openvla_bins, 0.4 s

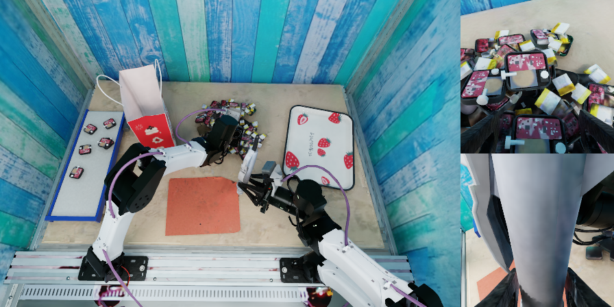R 41 80 702, -87 -37 32, 49 -62 61, 32. L 7 -102 938, 27 -45 85, 94 31 -14, 62. Camera 839, 2 -47 -88

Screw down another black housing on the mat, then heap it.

128 128 128 128 128 128 0 123 119 87 115 126 130 175
